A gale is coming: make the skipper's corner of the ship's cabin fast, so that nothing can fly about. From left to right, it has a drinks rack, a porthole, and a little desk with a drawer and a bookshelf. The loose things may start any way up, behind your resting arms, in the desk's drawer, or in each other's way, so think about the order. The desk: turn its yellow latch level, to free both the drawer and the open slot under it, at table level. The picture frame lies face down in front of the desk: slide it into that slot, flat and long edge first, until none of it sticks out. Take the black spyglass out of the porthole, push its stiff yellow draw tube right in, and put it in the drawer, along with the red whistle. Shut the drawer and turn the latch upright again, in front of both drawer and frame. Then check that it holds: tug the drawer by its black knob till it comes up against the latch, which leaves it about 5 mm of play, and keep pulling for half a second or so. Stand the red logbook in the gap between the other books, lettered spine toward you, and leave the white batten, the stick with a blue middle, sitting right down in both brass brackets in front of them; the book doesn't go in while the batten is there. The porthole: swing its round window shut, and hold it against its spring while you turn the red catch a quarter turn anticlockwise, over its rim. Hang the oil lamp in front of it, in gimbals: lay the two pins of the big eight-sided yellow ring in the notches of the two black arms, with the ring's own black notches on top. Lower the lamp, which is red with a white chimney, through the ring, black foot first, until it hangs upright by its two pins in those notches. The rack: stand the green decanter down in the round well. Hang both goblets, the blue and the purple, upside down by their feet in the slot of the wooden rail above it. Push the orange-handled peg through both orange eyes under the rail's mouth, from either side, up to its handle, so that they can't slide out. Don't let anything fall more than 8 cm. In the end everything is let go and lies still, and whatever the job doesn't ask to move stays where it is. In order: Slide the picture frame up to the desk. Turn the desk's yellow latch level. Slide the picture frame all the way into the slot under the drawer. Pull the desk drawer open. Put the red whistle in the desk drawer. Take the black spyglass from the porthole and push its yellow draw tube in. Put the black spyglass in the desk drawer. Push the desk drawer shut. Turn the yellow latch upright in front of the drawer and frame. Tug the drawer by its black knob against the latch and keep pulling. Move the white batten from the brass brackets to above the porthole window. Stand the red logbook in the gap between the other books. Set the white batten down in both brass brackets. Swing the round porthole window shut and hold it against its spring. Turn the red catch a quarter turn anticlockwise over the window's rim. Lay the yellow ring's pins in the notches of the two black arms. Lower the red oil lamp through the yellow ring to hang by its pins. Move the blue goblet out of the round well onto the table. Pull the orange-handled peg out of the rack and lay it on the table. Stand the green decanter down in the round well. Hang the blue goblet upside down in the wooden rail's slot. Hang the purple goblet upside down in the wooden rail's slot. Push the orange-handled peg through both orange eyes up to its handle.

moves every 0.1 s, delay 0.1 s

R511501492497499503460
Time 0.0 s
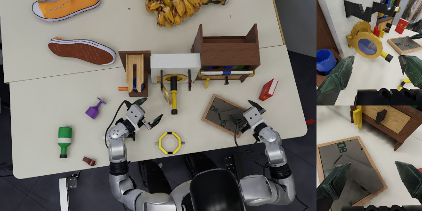C579 R582759297459555573580483558082e609738222 L497744296573526563567491426082e473740224

R522502484494499505460
R530504482493499505460
R528503485494498505460
R525503488495498504463
R521503491496499503479
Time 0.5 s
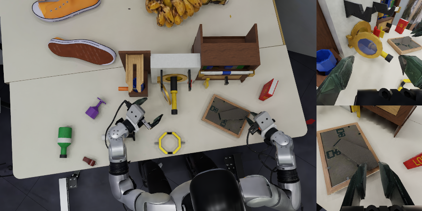C579 R592762291455560566580493560012e611734217 L497744296573526563567491426082e473740224

R513501495
R509503496498500501500
R507506497497500501500
R507507497
R506508497497499500500
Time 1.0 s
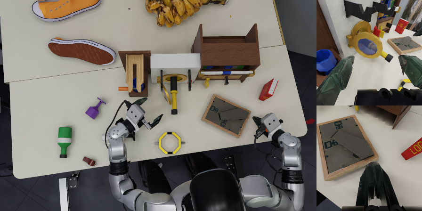C579 R596764288453562563579498561000e612733216 L497744296573526563567491426082e473740224

R505507497
R506508497497500500500
R505507498
R504506498498500500500
R502502500
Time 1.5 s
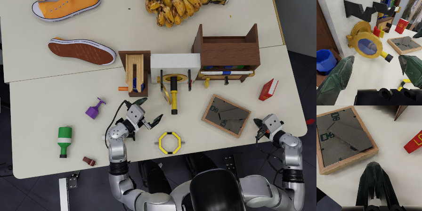C579 R598768287453564560579500561000e612732216 L497744296573526563567491426082e473740224

hold
hold
hold
hold
hold
hold
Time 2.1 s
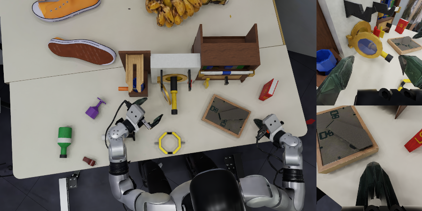C579 R599768287453565560579501562000e612733217 L497744296573526563567491426082e473740224

R495505506
R489511511
R485512514
R484510513
R483506514
R481504514
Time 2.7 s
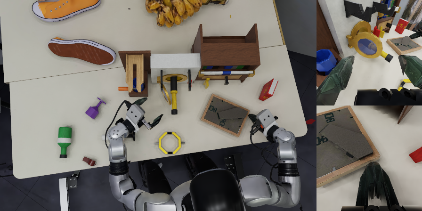C579 R594770293452564560579500562000e611735221 L497744296573526563567491426082e473740224

R482502513
R484502511
R487502509
R491501505
R492501504
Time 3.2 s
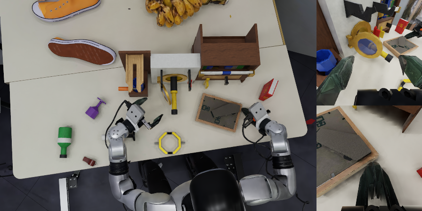C579 R588771299453564560579500562000e610737228 L497744296573526563567491426082e473740224

R492501504
R491500505
R491501505
R491501505
R492501505
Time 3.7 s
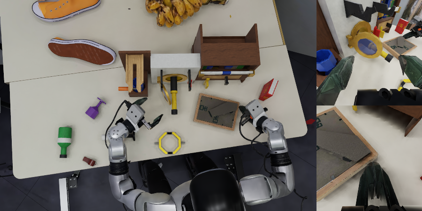C579 R585771301453565560579500562000e609738230 L497744296573526563567491426082e473740224

R495501503
R497501501
R497501500
R497500500
R498500500
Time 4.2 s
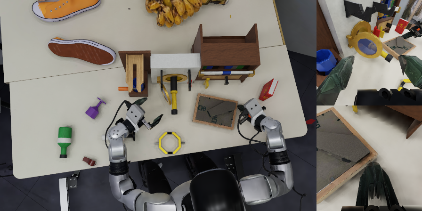C579 R584771302453565560579501562000e609739231 L497744296573526563567491426082e473740224

R498499500
R498499500
hold
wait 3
R503487497
R507474494
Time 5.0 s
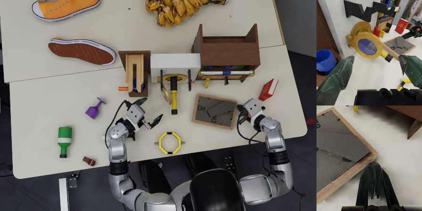C579 R583771302453565559578501562000e608739231 L497744296573526563567491426082e473740224

R494470500504504502534
R479474507507507504534
R477482509507507504524
R476490511506509504506
R472498513506511505500
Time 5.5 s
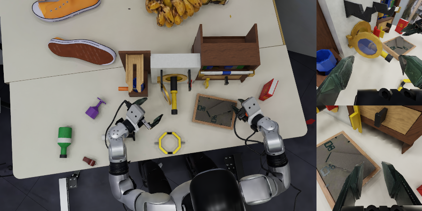C579 R577760304454558567582499557033e606741233 L497744296573526563567491426082e473740224

R471501512505510504500
R472502511505513503500
R471503510504517503500
R479502506503512502500
R482500503501513500500
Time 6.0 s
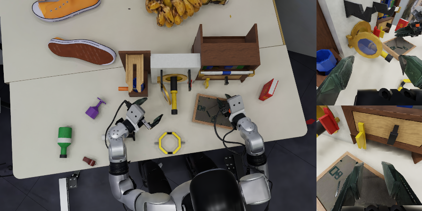C579 R564760309464548580592504539033e592750235 L497744296573526563567491426082e473740224

R481499503501514500500
R480499501500511501500
R487498500500511498500
R486496499499511498500
R484494498500511499500
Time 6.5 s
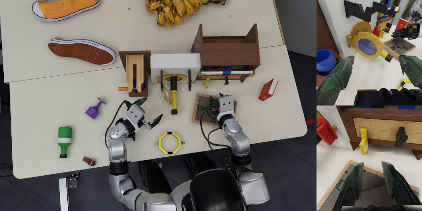C579 R557759310480547586598505520033e579753237 L497744296573526563567491426082e473740224

R488496498500507498500
R487494502499509497500
R488494503499506498500e483497508 Le500500500
R490499501499502498500e493498505 Le500500500
R494503498e504500501 Le500500500
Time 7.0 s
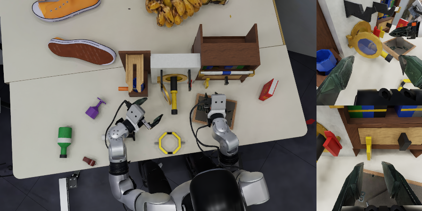C579 R554756311495548588600503504033e568752239 L497744296573526563567491426082e473740224

R486498501499504499500
R485497501499504500500
R488498501
R495500499
R493499499
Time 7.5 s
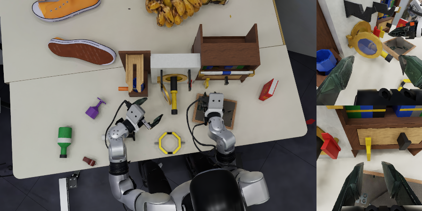C579 R553756312501549587600502498033e565752240 L497744296573526563567491426082e473740224

R493499499
R493499499
R493499499
R495500500
R498500500
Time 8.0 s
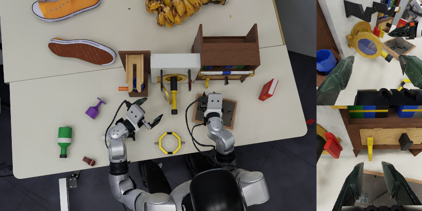C579 R552756312500549587600501500033e565752240 L497744296573526563567491426082e473740224

hold
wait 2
R499504508
R499508515
R499508515
R501509513499500500489
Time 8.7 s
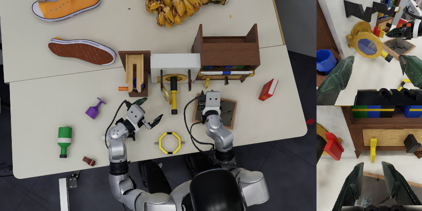C579 R550758314499549587600501501033e565751241 L497744296573526563567491426082e473740224

R501507512499500500489
R501507512500500500493
R501506509
R502505508
R502503508
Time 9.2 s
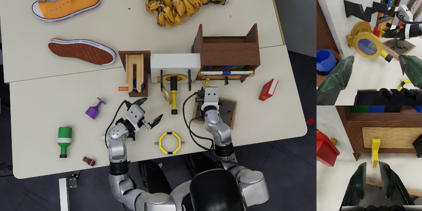C579 R550761319498550587600501502023e566751244 L497744296573526563567491426082e473740224

R502502509
R502502507
R503501504500501500485
R503500502500501500485
R501499501500500500493
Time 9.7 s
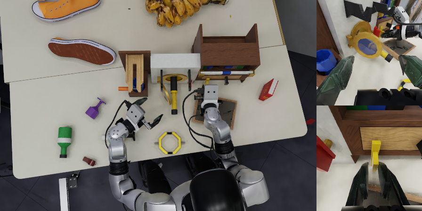C579 R550762321499550587600500501012e567750245 L497744296573526563567491426082e473740224

R499498501
R499498501
hold
R499499501501507513500
R499499501501507513500e493501496 Le500500500
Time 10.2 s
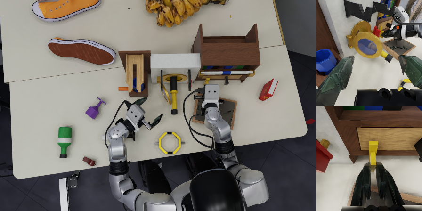C579 R551762321500550587600501500008e566750245 L497744296573526563567491426082e473740224

R501499501501512521500
R499499500500507515500e495500496 Le500500500
R500499501500505510500e499500498 Le500500500
R498499500e506501501 Le500500500
Re507501501 Le500500500
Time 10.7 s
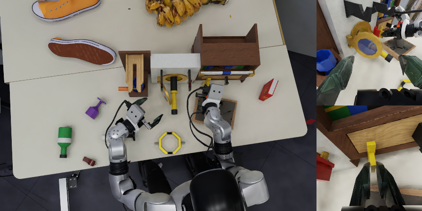C579 R551762321500550586597520488010e564750243 L497744296573526563567491426082e473740224

R498499500501506513500
R498499500501506513500e497501496 Le500500500
R500499500501505509500e500501498 Le500500500
R498499500e506501501 Le500500500
R498499500500507514500
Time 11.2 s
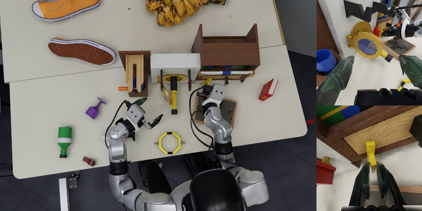C579 R551762321500550586594530483011e564751243 L497744296573526563567491426082e473740224

R498499500500507514500e497501496 Le500500500
R499499500501505510500e501501498 Le500500500
R498499500e507501501 Le500500500
R498499500500506514500
R498499500500506513500e497500497 Le500500500
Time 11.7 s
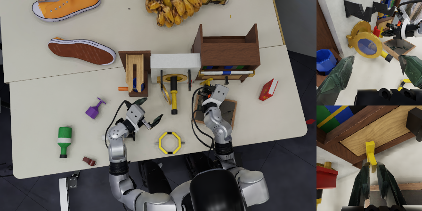C579 R551762321500550586588541476012e565751242 L497744296573526563567491426082e473740224

R499499500501505510506e501501498 Le500500500
R498499500501501503500e506501500 Le500500500
R497499500e507501501 Le500500500
R497499500500507514500
R497499500500506514500e498500497 Le500500500
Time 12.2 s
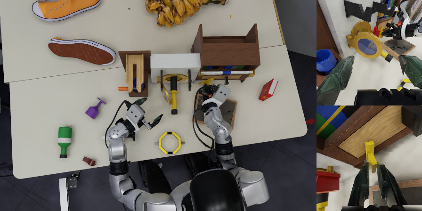C579 R551762321500550586582549471012e565751242 L497744296573526563567491426082e473740224

R499499500501504510500e502501499 Le500500500
R497499500e508501501 Le500500500
R497499500500507514500
R497499500500507513500e497500498 Le500500500
R499499501500505510500e501500499 Le500500500
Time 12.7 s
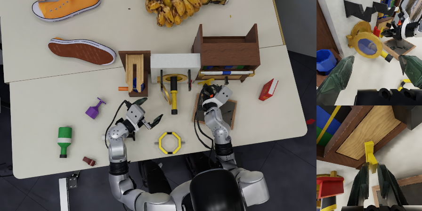C579 R551762322500551586571561464013e566752241 L497744296573526563567491426082e473740224

R497499500e508501502 Le500500500
R497499500501506514500
R497499500501506513500e497500497 Le500500500
R499499501501505510500e501500499 Le500500500
R498499500501500503490e507501502 Le500500500
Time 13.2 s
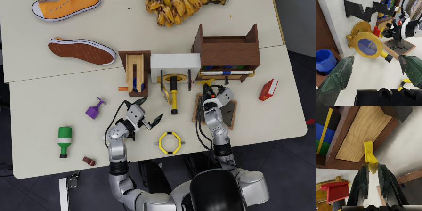C579 R551762322500551586558570459014e565752240 L497744296573526563567491426082e473740224

R497499500500506514490
R497499500500506513504e497500498 Le500500500
R499499501501505510490e501500500 Le500500500
R497499500501501503494e507501502 Le500500500
R497499500501507514495
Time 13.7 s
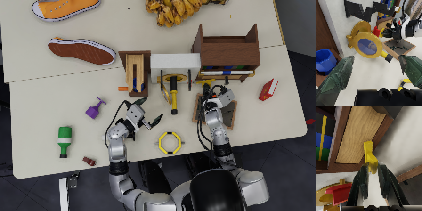C579 R551762322500551586548576455015e566752240 L497744296573526563567491426082e473740224

R497498500500506514494e496500498 Le500500500
R499498501501504509490e500500500 Le500500500
R498498501e507500503 Le500500500
R497498500501506513490
R497498500501506513490
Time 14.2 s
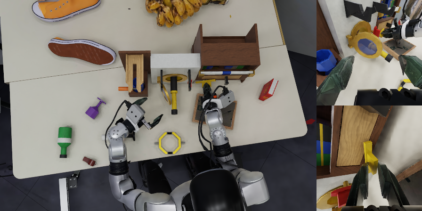C579 R551762322500551586535581452015e566752240 L497744296573526563567491426082e473740224

R499498501501505510490
R499498501501501503490
R498498501
R498498501
R499498501
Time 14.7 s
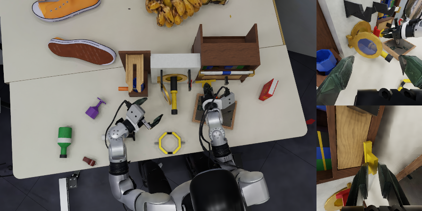C579 R551762322500551586524584451015e565752240 L497744296573526563567491426082e473740224

R499498501
R498498501
R498498501
R499498501
R498498501
R498498501
R499498501
R498498501
R498498501
R499498501
R498498501500497506490
R498497501499495512490
R496497501499492516490
R497497501499491517490
R497496501499491517490
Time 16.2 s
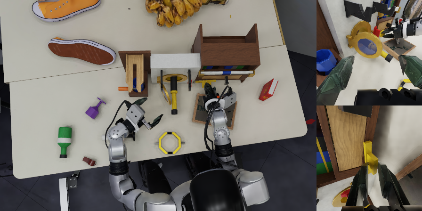C579 R551762322489552585514585450016e567752240 L497744296573526563567491426082e473740224

R497496500499491517490
R497496500500494511490
R497496501501497506490
R499496500502499502514
R500495498502499501509
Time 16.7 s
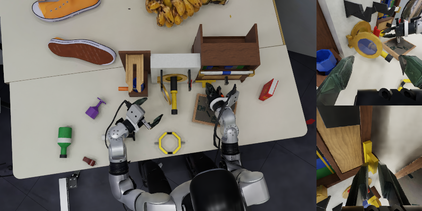C579 R551762322474551582504585448017e570752240 L497744296573526563567491426082e473740224

R500495498501499501505
R500498498
hold
hold
hold
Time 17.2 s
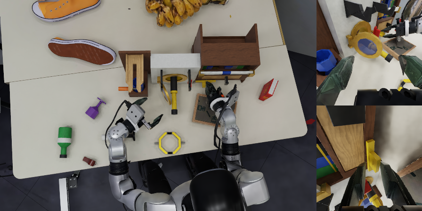C579 R551760321473550583503586449024e570752240 L497744296573526563567491426082e473740224

R503496493
R506492488
R509489484
R509489482
R510486481501497493540
R510483482501494486540
